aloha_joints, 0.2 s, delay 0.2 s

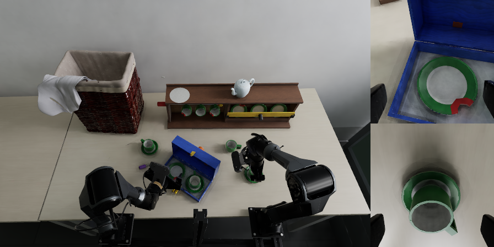R joints 16 87 -38 -13 50 -64, 205 -283 77, 0 -18 -98, 100 -5 1, 97. L joints -70 99 -15 -52 -44 10, 210 89 62, 72 -32 -61, -40 -91 1, 99. Camera -158 4 998, 55 0 -83, -3 -100 -3
[-1.216, 1.735, -0.265, -0.909, -0.769, 0.170, 0.99, 0.272, 1.522, -0.661, -0.228, 0.875, -1.120, 0.97]

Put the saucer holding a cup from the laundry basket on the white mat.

[-1.092, 1.812, -0.336, -1.249, -0.910, 0.197, 1.00, 0.272, 1.522, -0.661, -0.228, 0.875, -1.120, 0.98]
